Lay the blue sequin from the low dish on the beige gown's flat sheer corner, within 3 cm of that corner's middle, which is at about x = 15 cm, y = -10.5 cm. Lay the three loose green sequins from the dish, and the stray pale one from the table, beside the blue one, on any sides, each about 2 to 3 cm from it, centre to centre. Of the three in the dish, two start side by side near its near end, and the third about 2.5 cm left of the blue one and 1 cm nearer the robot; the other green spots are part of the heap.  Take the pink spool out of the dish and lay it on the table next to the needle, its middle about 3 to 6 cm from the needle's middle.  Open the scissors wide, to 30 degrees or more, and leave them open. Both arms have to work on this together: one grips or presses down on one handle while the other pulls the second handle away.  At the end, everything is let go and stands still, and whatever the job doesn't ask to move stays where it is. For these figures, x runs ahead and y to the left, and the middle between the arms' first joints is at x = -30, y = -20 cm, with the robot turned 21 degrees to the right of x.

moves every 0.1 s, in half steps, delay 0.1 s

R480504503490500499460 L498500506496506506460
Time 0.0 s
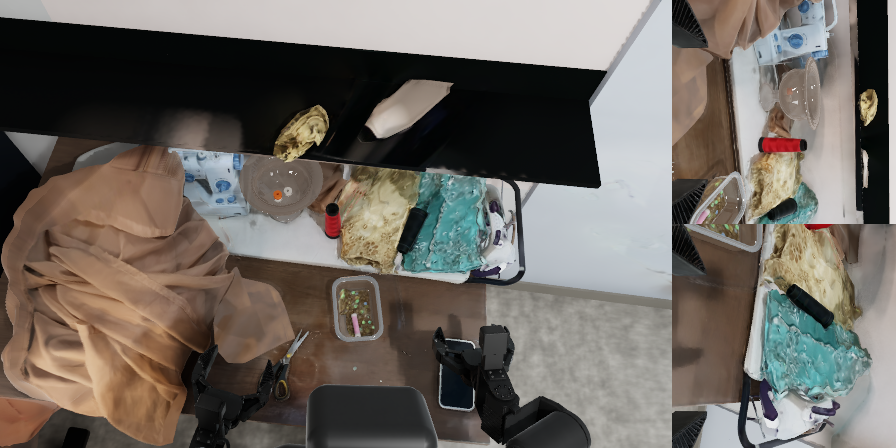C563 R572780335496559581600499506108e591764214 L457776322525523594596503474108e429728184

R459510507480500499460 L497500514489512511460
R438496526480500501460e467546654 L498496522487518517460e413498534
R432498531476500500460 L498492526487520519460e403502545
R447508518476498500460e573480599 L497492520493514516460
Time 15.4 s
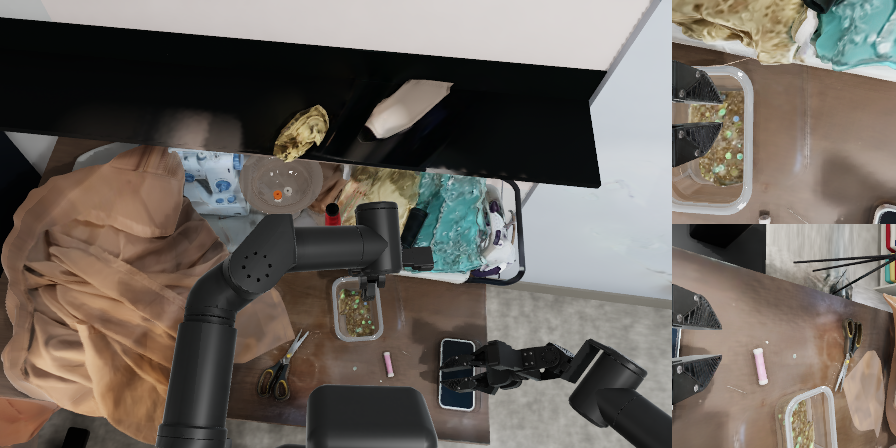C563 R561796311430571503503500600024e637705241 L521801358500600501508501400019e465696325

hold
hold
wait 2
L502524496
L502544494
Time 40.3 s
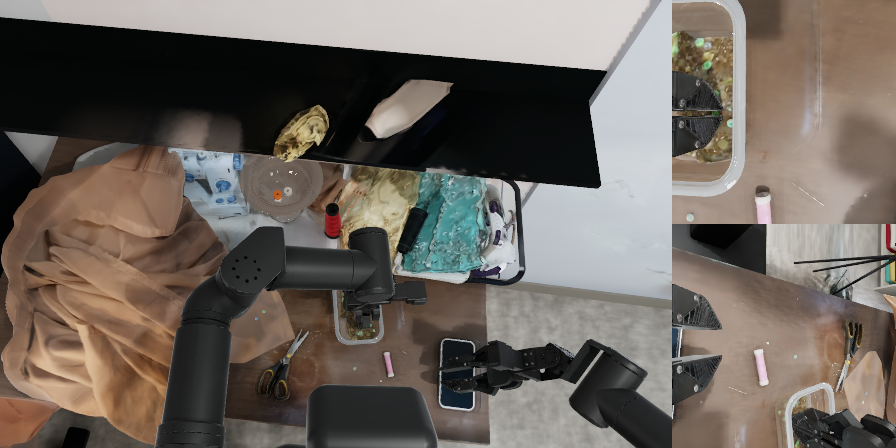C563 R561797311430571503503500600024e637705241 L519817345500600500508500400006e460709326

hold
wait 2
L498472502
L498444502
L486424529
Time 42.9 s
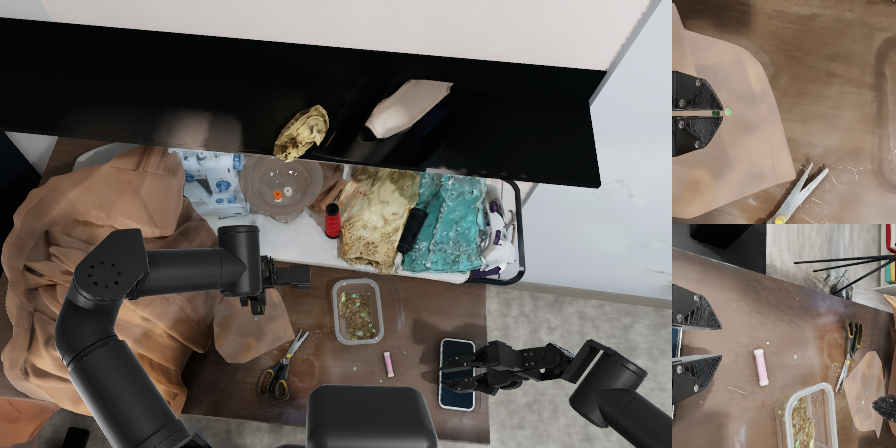C563 R561797311430571503503500600024e637705241 L457812351500600500507500400006e410694315

L476502502
L486506505
L490512505
L488514503
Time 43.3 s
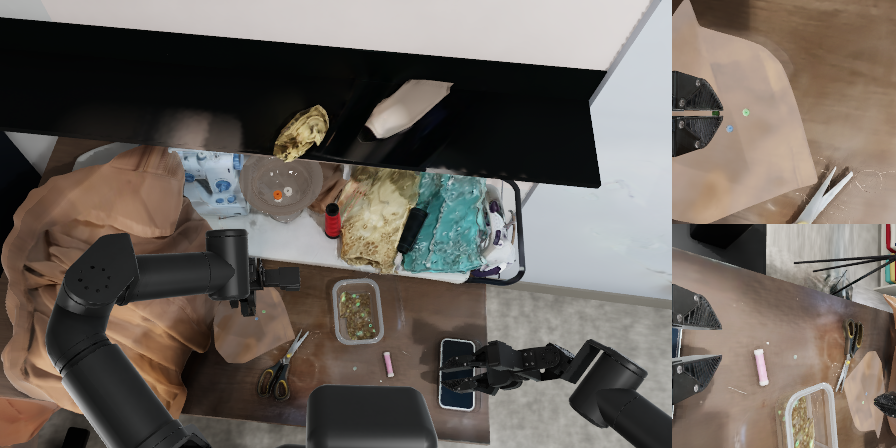C563 R561797311430571503503500600024e637705241 L452813351500600500507500400006e407694313

L490512503
L492510505
L492510505
L490512505
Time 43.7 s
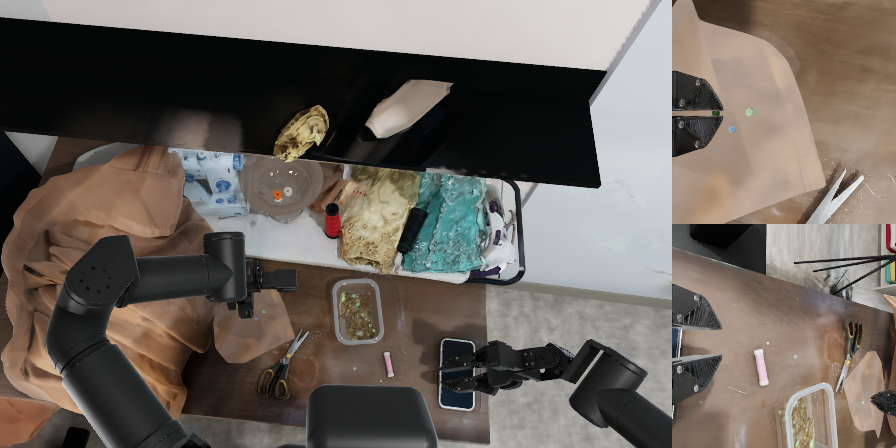C563 R561797311430571503503500600024e637705241 L450816351500600499507499400006e407696312

L492508505
L496504506
L497500508
L497500508
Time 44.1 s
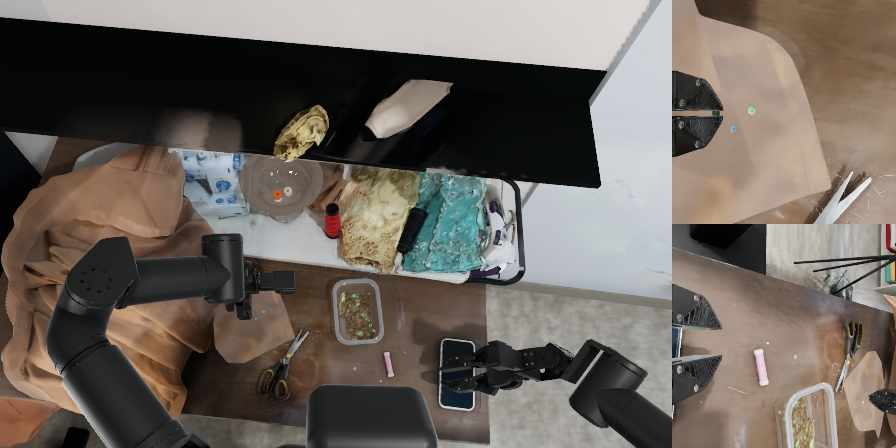C563 R561797311430571503503500600024e637705241 L449818350500600499508499400006e406697312

L497500508
L497500508
L497498508
L497498508
L497500508
L497500508502500500514
L497498508502500500512
L497498508504500500510
L497500514504502500505
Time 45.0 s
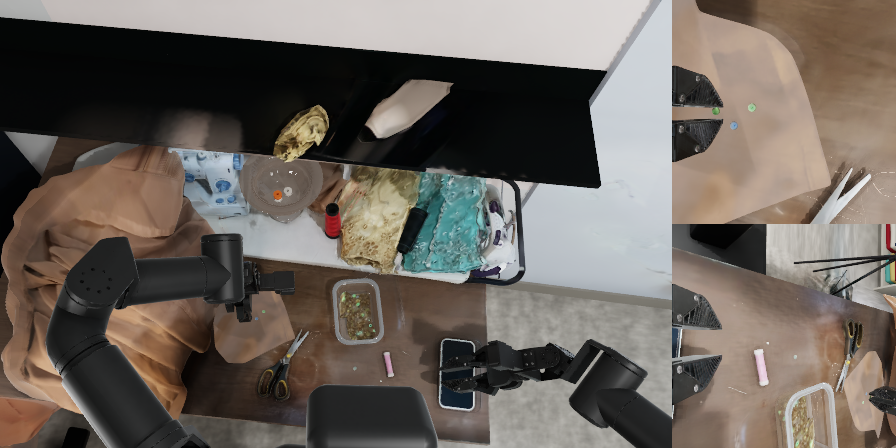C563 R561797311430571503503500600024e637705241 L450818349500600498508498400014e406697312

L497500514
L497500516
L497500516
L509474513
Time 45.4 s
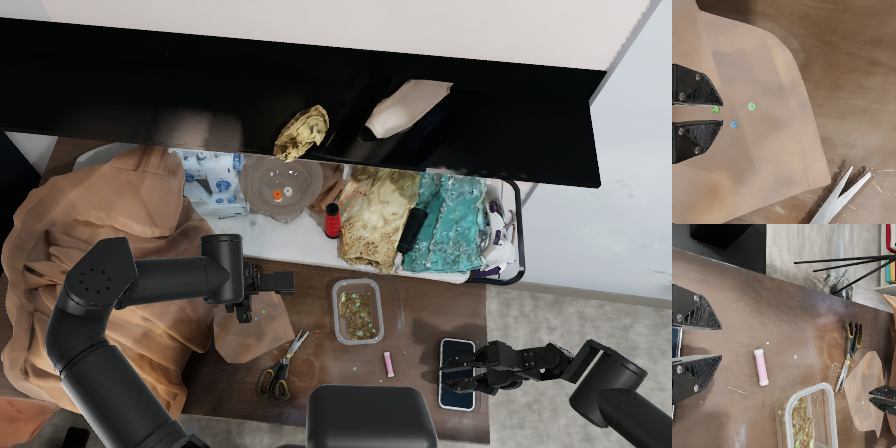C563 R561797311430571503503500600024e637705241 L450818349500600498508498400015e406696312

L521450512
L551448510
L570462509
L576472505
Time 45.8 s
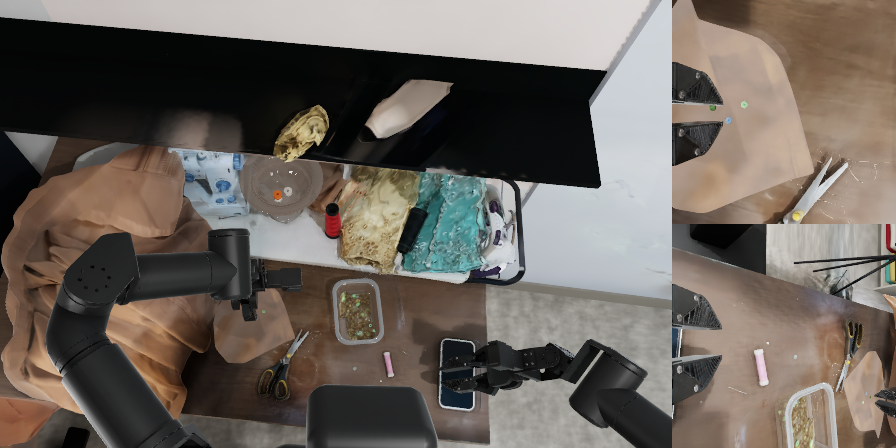C563 R561797311430571503503500600024e637705241 L455811349500600498508498400017e408694313

L574478501
L576482503
L576484503
L576484501
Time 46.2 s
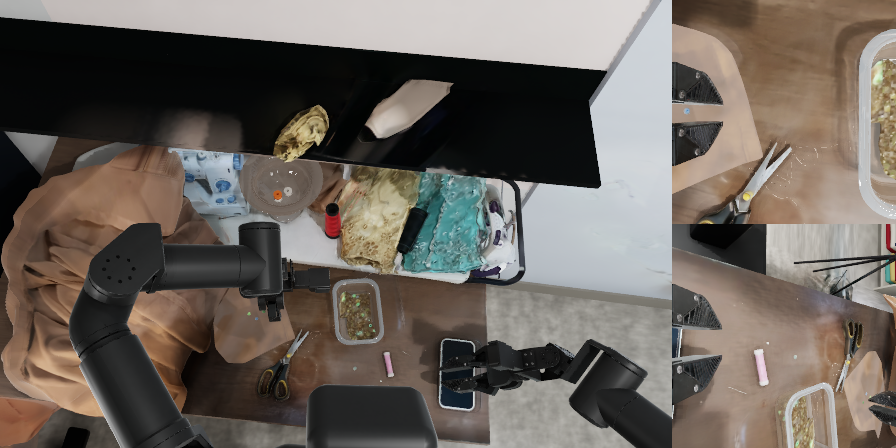C563 R561797311430571503503500600024e637705241 L470808347500600498507498400017e417694319

L576484501
L576484501
L576484501
L578484501
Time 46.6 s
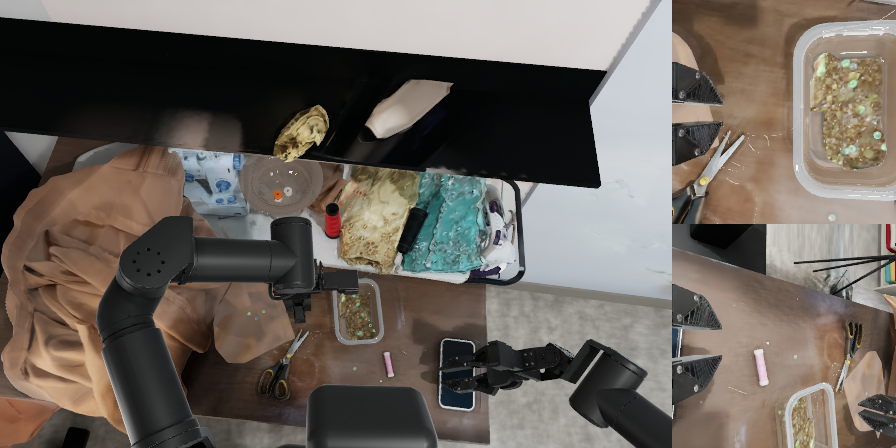C563 R561797311430571503503500600024e637705241 L484805346500600498507498400017e428695323

L578486501
L576488501
L576492501
L576492499
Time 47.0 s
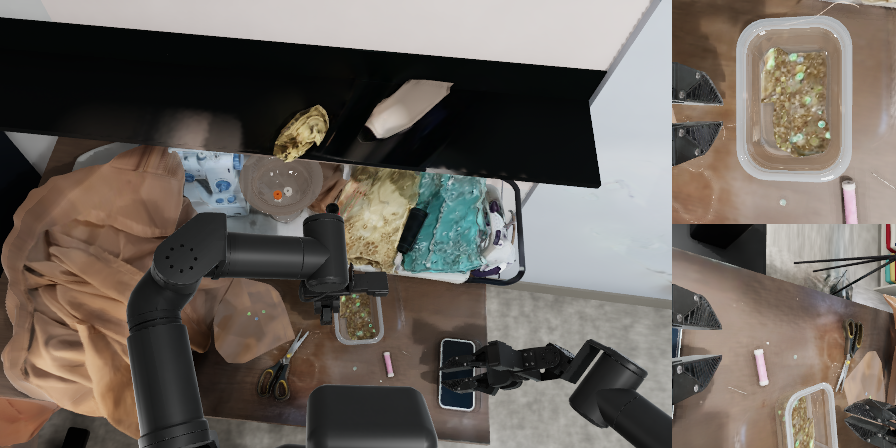C563 R561797311430571503503500600024e637705241 L499803344500600499507499400017e440697326

L576498499e572496503
L568502501e566496501
L554504506
L544502507
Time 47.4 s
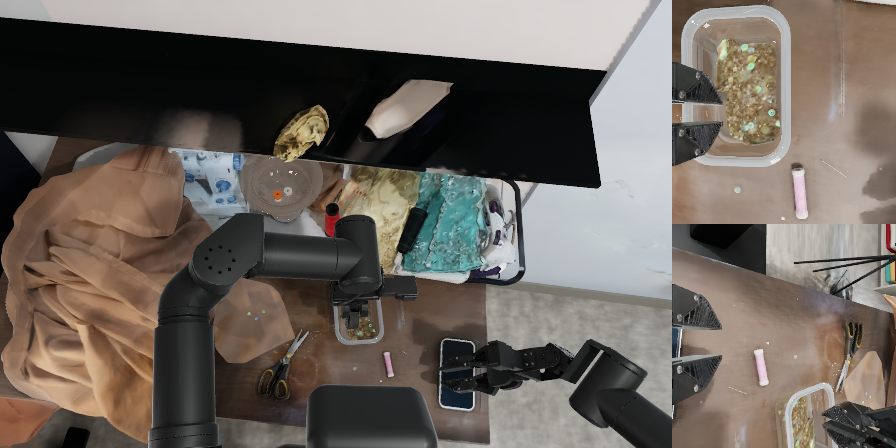C563 R561797311430571503503500600024e637705241 L513804342500600498507498400017e453697326

L530500504
L520508505
L514514505
L512516505
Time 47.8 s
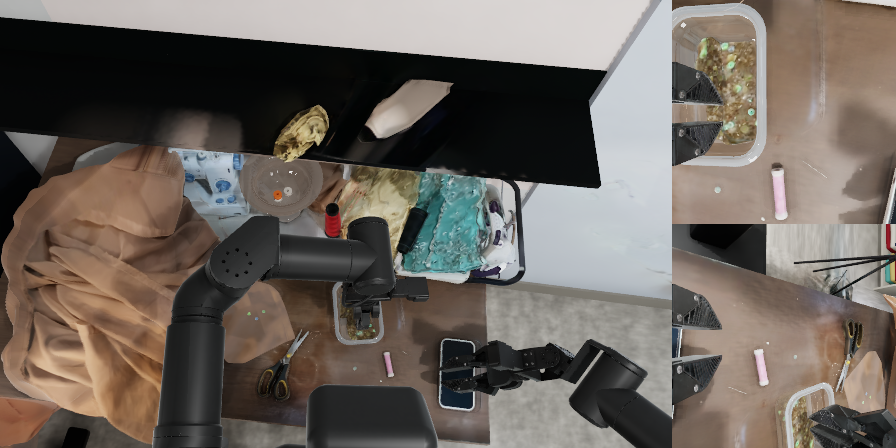C563 R561797311430571503503500600024e637705241 L518806342500600499507499400017e458699326

L510514507
L510512507
L510512507
L510510507
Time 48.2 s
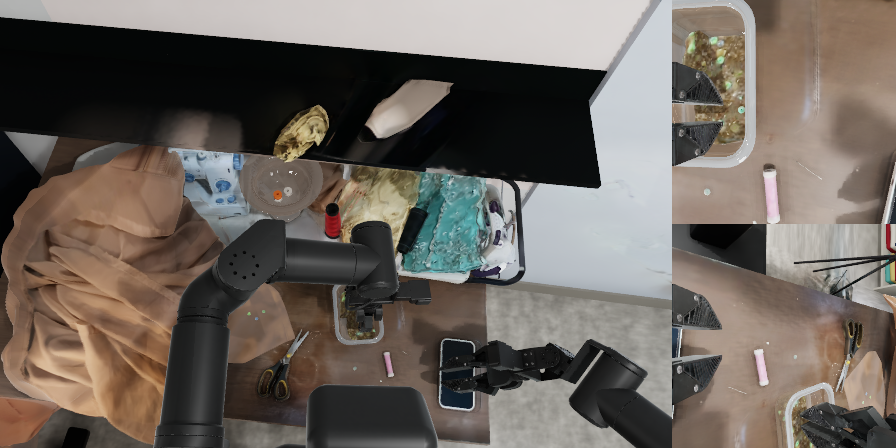C563 R561797311430571503503500600024e637705241 L519809342500600499507499400017e460701326

L508510505
L506504506
L503500508
L503498508
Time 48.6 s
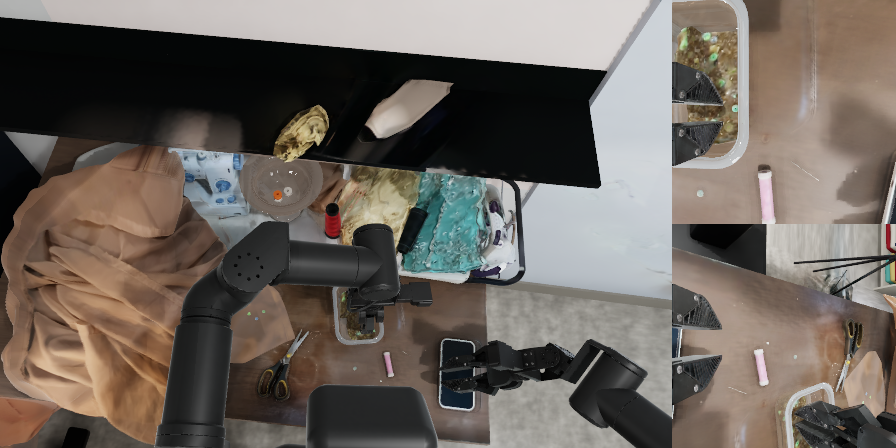C563 R561797311430571503503500600024e637705241 L520811342500600498507498400017e462703326

L503498508
L501498508
L502496506
L502496504
L502498504
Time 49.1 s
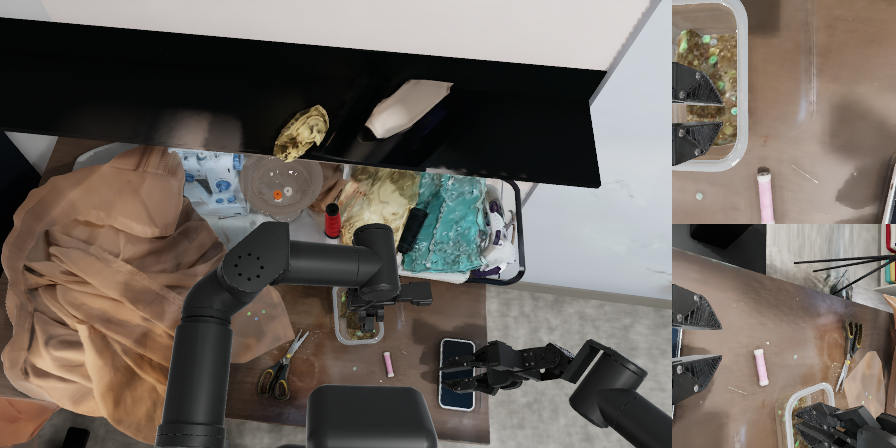C563 R561797311430571503503500600024e637705241 L520811342500600499507499400017e462703326

L502498502
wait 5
L506508502502500500500
L512516503
L512520499502498500500
L506518498
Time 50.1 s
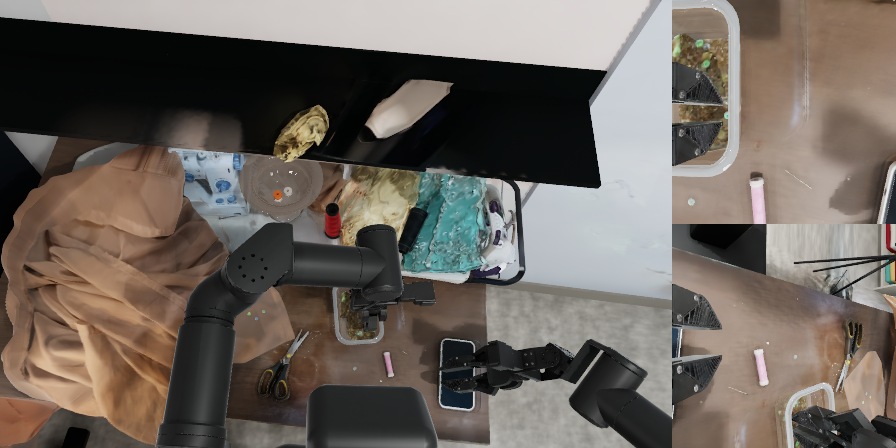C563 R561797311430571503503500600024e637705241 L522812343500600501507501400017e463703325

L500516498
L498518498
L496520496e496526500
L498520496e496528498
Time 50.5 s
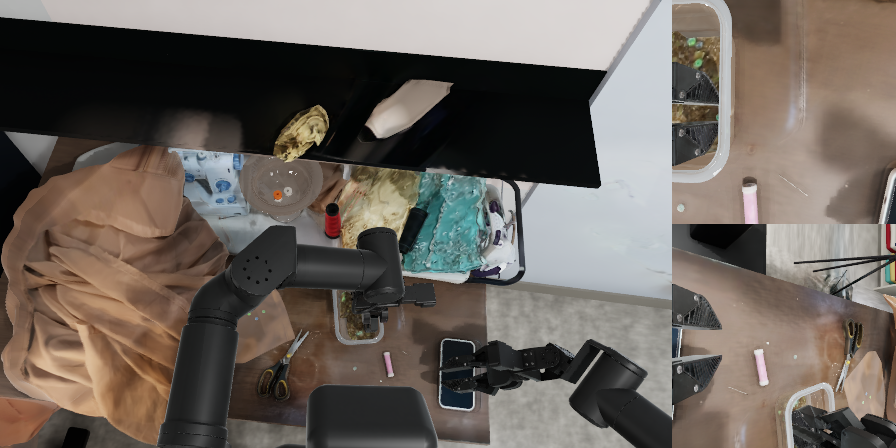C563 R561797311430571503503500600024e637705241 L523815344500600503508503400017e464706325

L501512492
L496506494
L496504494
L496504494
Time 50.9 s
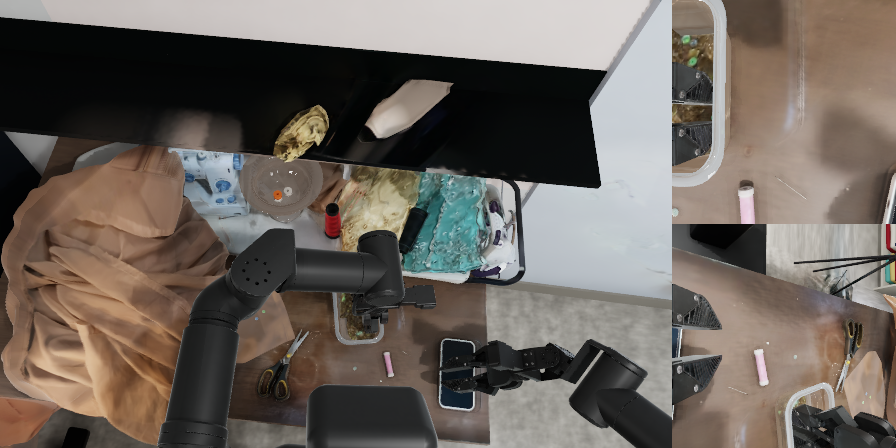C563 R561797311430571503503500600024e637705241 L523816344500600503507503400017e464708325

L498502494
L498502496
L498502496
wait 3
L498502500500500500488
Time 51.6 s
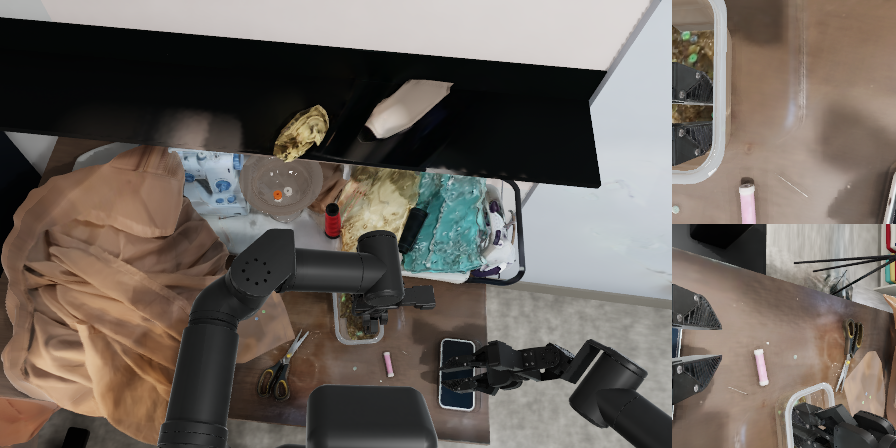C563 R561797311430571503503500600024e637705241 L523817343500600502508502400017e464709325

L498504500500500500488
L500502500500500500492
hold
hold
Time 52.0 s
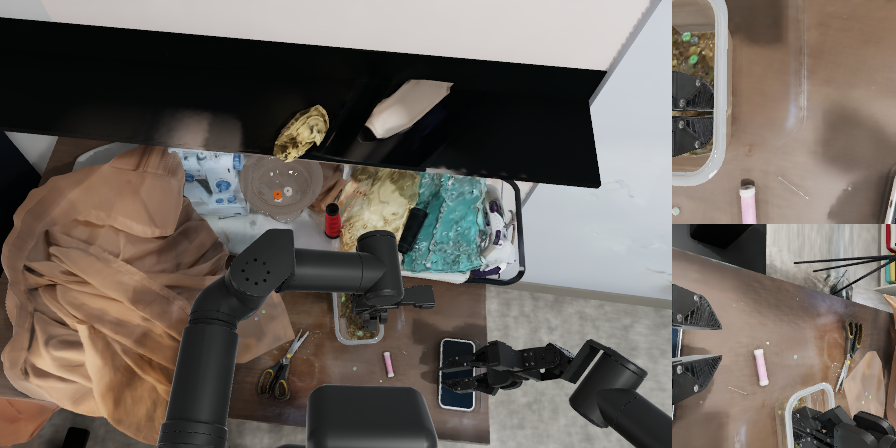C563 R561797311430571503503500600024e637705241 L523817344500600502508502400006e464708325

hold
L500502498500500500505
hold
L500472498
L500444500
L480424533
L458422553
L438450552
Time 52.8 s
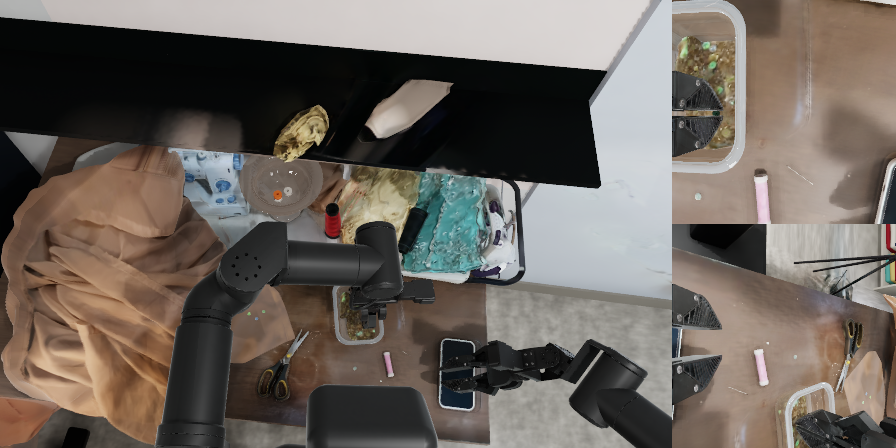C563 R561797311430571503503500600024e637705241 L520807344500600500508500400006e460703326

L433478541
L430496531
L431498515
L428498501
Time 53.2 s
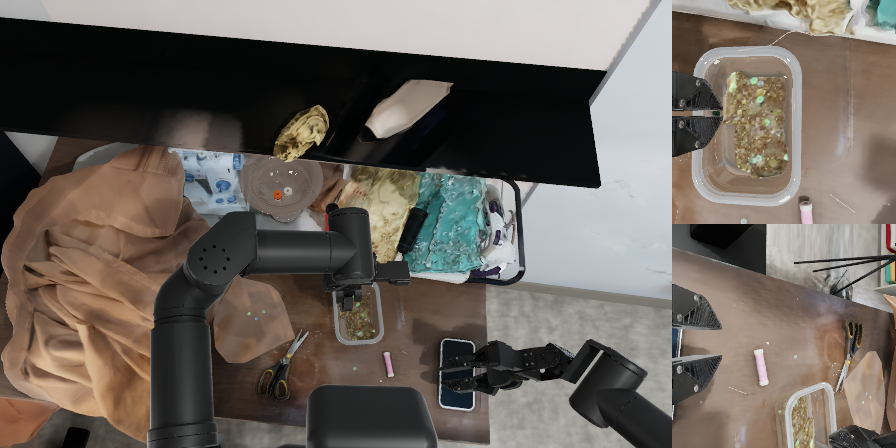C563 R561797311430571503503500600024e637705241 L507803351500600501508501400006e449697326

L426498495
L428500499
L428504499
L428506497e441482484
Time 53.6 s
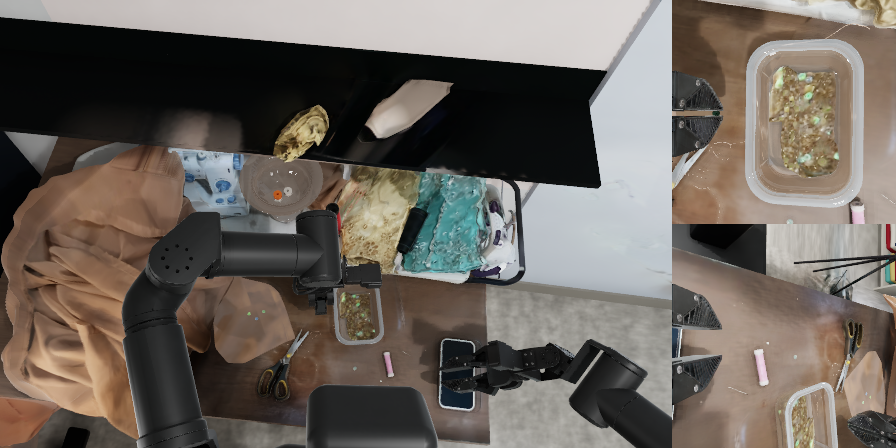C563 R561797311430571503503500600024e637705241 L492804349500600500508500400006e435696325

L428508495500500500500e441484482
L426508499
L426508493
L429508489
